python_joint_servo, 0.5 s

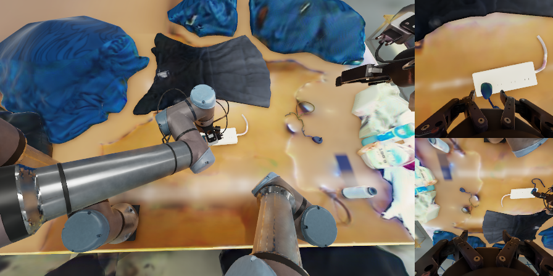R joints 45 -127 110 -95 -70 -40, 377 -421 438, 50 -1 -86, 1 100 0, 88. L joints 30 -77 115 -128 -90 -231, 369 -5 84, 0 0 -100, -13 -99 0, 67. Camera 77 -8 764, 38 -2 -92, -2 -100 1
right.servo_j([0.782, -2.211, 1.915, -1.662, -1.218, -0.701])
right.gripper.move(0.088)
left.servo_j([0.529, -1.352, 2.013, -2.237, -1.567, -4.037])
left.gripper.move(0.067)

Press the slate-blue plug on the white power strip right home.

right.gripper.move(0.087)
left.servo_j([0.530, -1.294, 2.048, -2.331, -1.563, -4.028])
left.gripper.move(0.022)
